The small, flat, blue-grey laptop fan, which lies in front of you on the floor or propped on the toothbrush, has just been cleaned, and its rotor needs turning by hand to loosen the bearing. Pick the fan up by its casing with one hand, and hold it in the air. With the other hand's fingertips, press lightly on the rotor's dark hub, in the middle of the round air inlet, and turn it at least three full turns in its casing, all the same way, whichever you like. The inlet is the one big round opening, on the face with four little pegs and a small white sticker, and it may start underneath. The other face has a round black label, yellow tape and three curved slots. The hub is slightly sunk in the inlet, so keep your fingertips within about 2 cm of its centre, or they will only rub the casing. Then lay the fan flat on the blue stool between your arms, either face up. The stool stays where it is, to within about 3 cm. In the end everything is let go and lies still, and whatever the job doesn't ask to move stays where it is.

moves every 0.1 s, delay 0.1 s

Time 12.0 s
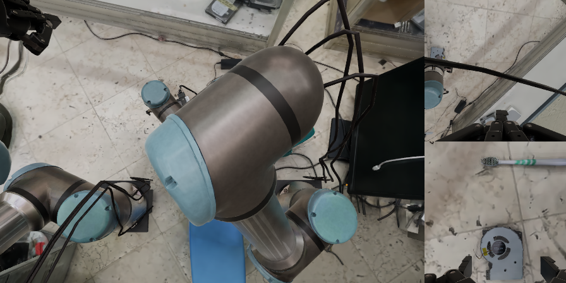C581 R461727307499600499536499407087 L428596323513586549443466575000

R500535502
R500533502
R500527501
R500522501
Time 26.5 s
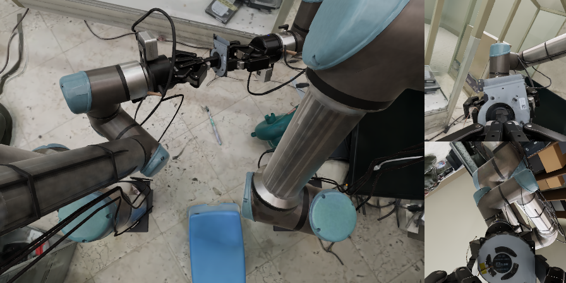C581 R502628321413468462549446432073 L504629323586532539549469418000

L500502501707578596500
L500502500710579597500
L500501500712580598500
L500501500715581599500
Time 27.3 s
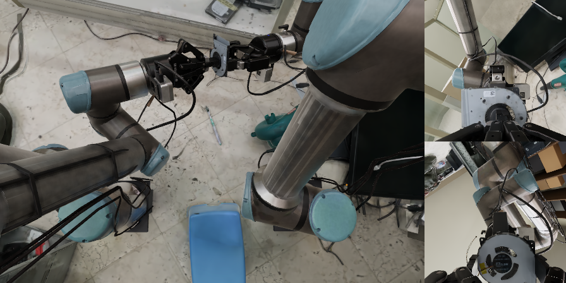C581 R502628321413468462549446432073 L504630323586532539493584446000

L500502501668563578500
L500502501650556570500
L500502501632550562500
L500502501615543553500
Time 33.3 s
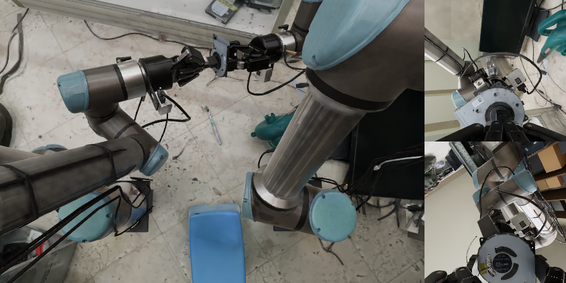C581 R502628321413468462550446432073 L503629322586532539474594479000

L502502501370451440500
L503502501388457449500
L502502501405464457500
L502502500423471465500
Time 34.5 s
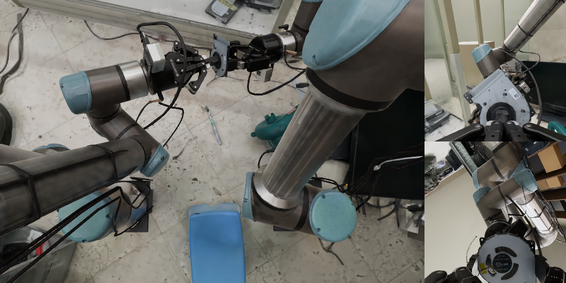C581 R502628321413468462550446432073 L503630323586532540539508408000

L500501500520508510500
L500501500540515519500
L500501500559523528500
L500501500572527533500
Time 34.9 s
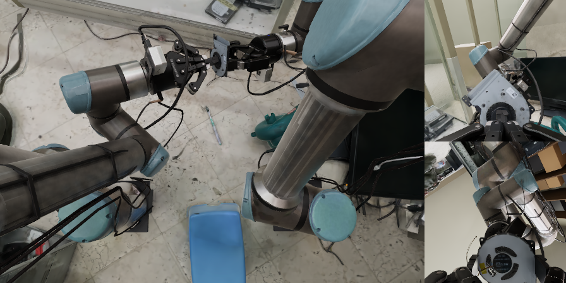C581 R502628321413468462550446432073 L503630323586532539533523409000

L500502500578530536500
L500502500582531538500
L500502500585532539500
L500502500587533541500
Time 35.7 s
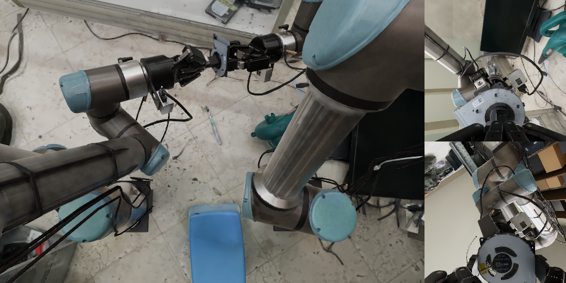C581 R502628321413468462550446432073 L503629323586532539468594493000

L500501500601538547500
L500501500604539549500
L500501500607540550500
L500501500610541551500
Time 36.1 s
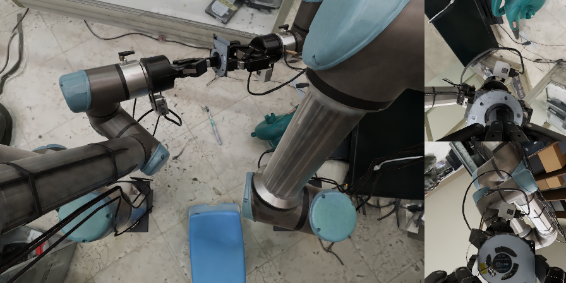C581 R502628321413468462550446432073 L503629323586532539450567555000

L500501500612542552500
L500501500615544554500
L500501500618545555500
L500501500620546556500
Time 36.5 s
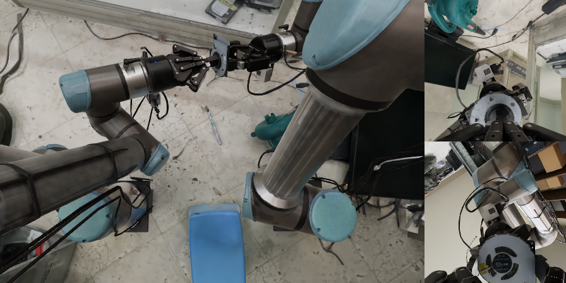C581 R502628321413468462550446432073 L503629323586532539457507590000

L500501500623547558500
L500501500626548559500
L500501499629549560500
L500501499632550561500
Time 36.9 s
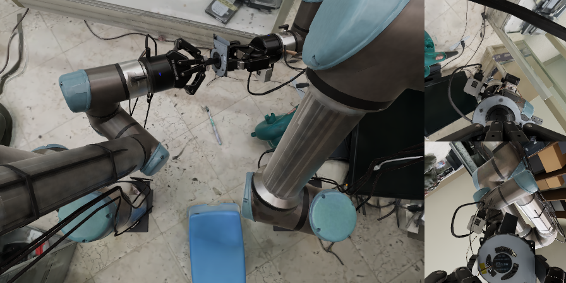C581 R502628321413468462550446432073 L503630323586533539484443581000

L500501499635551562500
L500501499637552564500
L500502499640553565500
L500502499643554566500
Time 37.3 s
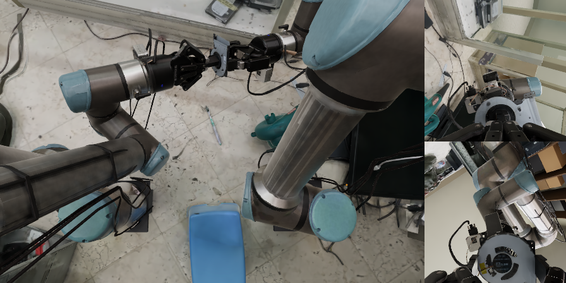C581 R502628321413468462550446432073 L503629323586532539520408532000

L500502499645555568500
L500502500648556569500
L500502500651557570500
L500502500654558571500
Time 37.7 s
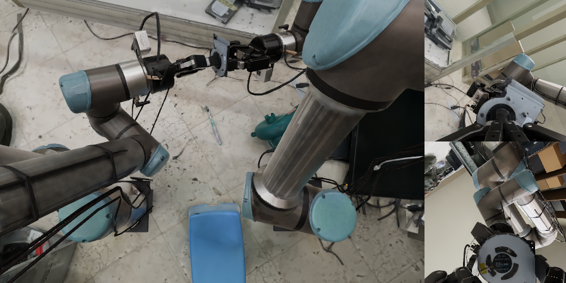C581 R502628321413468462550446432073 L504629323586532539546417468000

L500502500656559572500
L499502500659560574500
L499502500662561575500
L499502500665562576500
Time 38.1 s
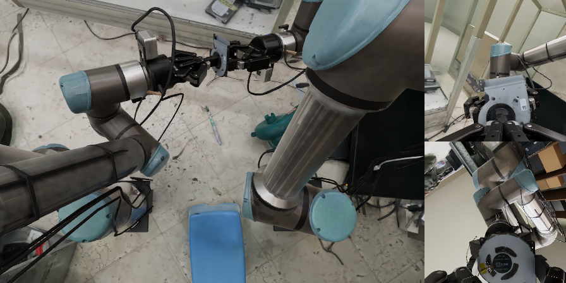C581 R502628321413468462550446432073 L504629323586532539549467419000

L499502500667563578500
L499502500670564579500
L499502500673565580500
L500502500676566581500
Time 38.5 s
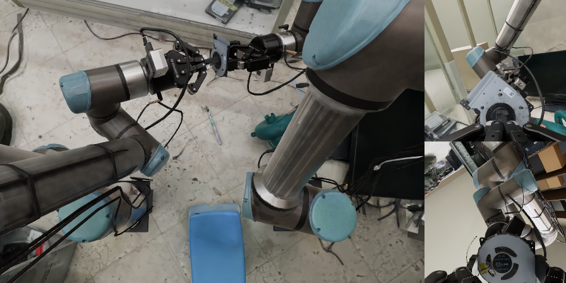C581 R502628321413468462550446432073 L503629323586532539529533410000

L500502500678567583500
L500501500681569584500
L500501500684570585500
L500501500687571586500
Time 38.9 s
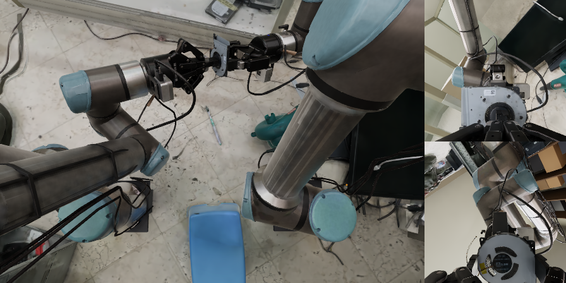C581 R502628321413468462550446432073 L503630323586532539494583444000

L500501500669564578500
L500501500652557570500
L500502500634551562500
L500502500617544554500
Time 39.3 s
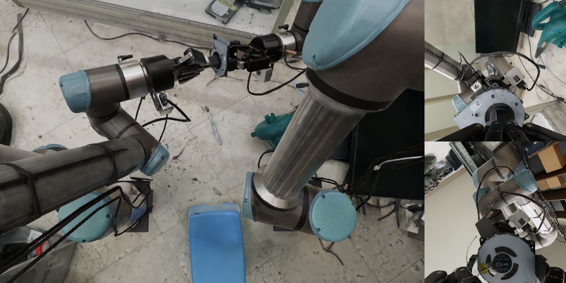C581 R502628321413468462550446432073 L503629323586532539463593506000

L500502500599537546500
L500502500582531538500
L500502500564524530500
L500501500546517522500
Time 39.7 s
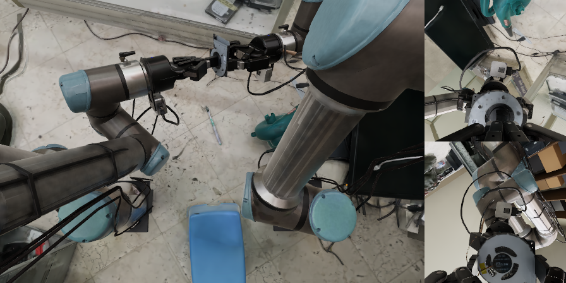C581 R502628321413468462550446432073 L503629323586532539449557565000

L500501500529511514500
L500501500516506508500
L500501500508503504500
L500501500503501502500
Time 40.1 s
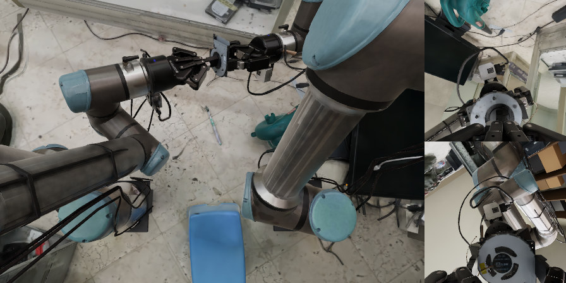C581 R502628321413468462550446432073 L503629323586532539452527583000

hold
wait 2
L496500498
L492498496
R501503496502498500490 L483495493
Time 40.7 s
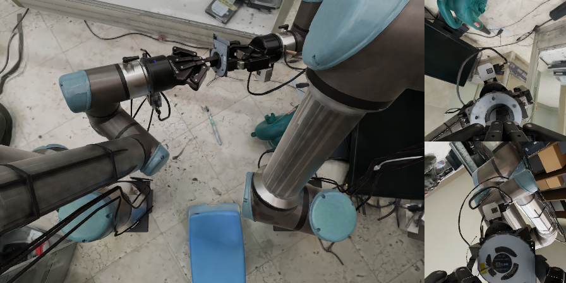C581 R502628321413468462550446432073 L503629323586533539452525584000

R503505493505497500490 L474492489500500501500
R504511480512492501490 L469489488498498502500
R505516468519487502490 L465488487497497503500
R504522451527482503490 L464488487495496504500
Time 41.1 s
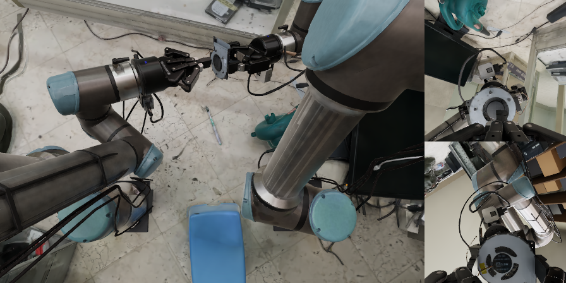C581 R502629319415469458552449432073 L498628321586533540452525584000

R504527439534477504490 L464488488495496504500
R503531430538474504490 L465488489494495504500
R502534426540473505490 L465488490494495504500
R502535424541472505490 L466488491493494503500
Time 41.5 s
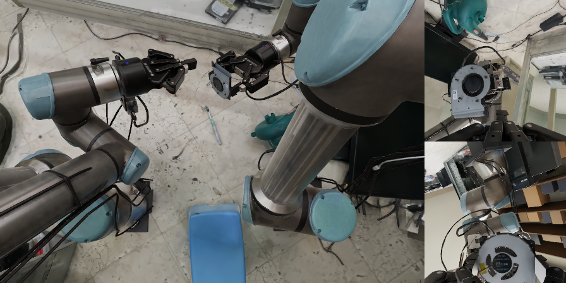C581 R503634305425480437565468431073 L490624318583537541448527581000

R501536424541472505490 L466488492493494503500
R501537424541472505490 L466488494492494503500
R501537424541472505490 L466487495492494502500
R501538425541472505490 L466486498492493502500
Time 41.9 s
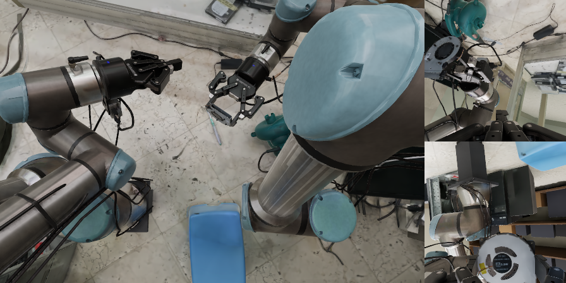C581 R503643286442503419581493442073 L482621316580542543443530577000

R500538425541471505490 L466486499491493502500
R500538426541471505490 L471488500492493502500
R499539427542471505490 L476490501494494501500
R499539427542472505490 L484493501496496501500
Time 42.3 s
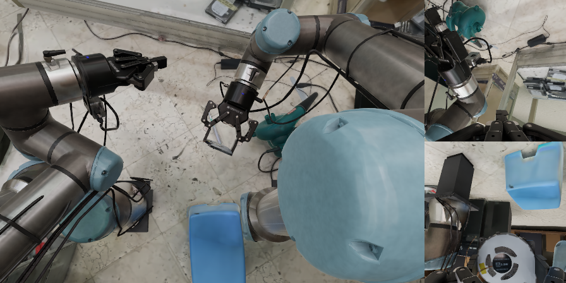C581 R503652267462530413593513464073 L474618316577547544438534571000

R499540428542472505490 L490496500497498501500
R499541429541472505490 L495498500
R499541430541472505490 L497499500
R498542431541472505490
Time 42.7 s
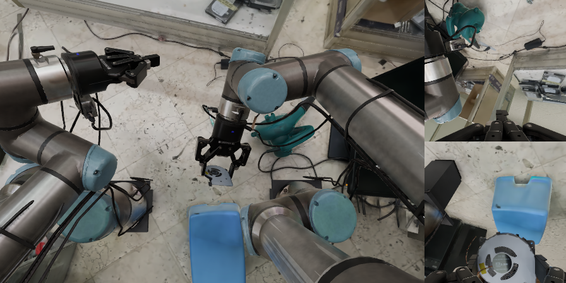C581 R502661250481559422597524494073 L471617316575548545436536569000

R498542431541472505490
R497543433541472505490
R497543434540472505490
R497543437539473506490
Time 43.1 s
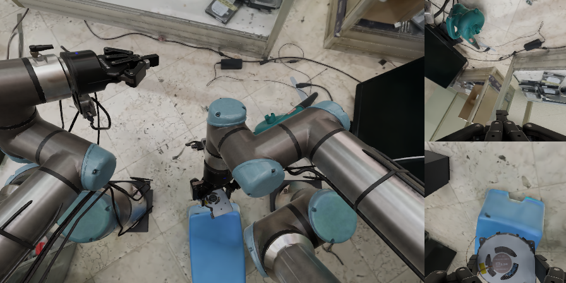C581 R502671233495582443594523526073 L470617316575549544436536568000

R497543439538474506490
R497544441535476506490
R496545442532478506490
R496547446528481505490
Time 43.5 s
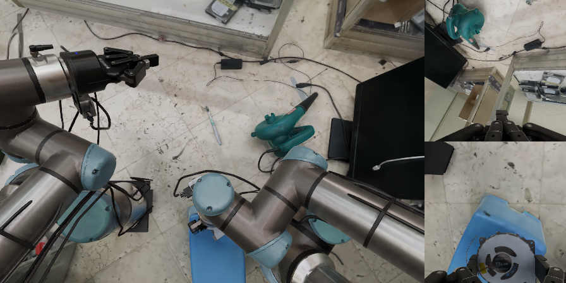C581 R501682218502596472584514553073 L470617316575549544436536568000

R497549450524484504490
R498548459518488503490
R498546468513491503490
R499538478508495502490
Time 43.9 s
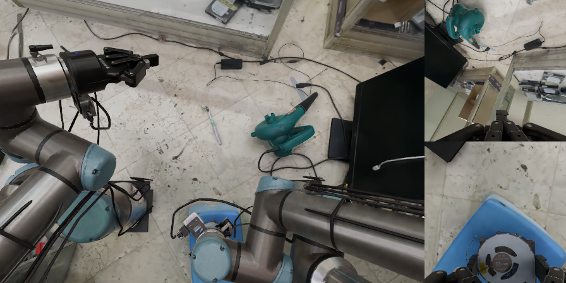C581 R500694206501600493575503566073 L470617316575549544436536568000

R500530487504497501490
R500522493
R500516496
R500511498
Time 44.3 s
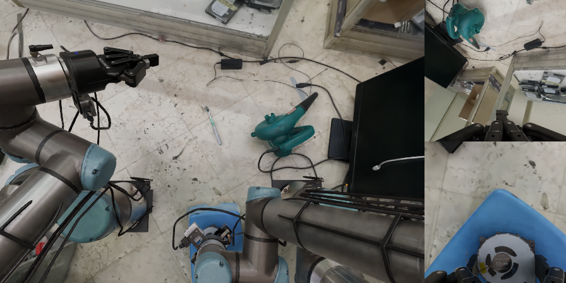C581 R500702202500600498573501569073 L470617316575549544436536568000

R500508499
R500505500
R500504500
R500502500
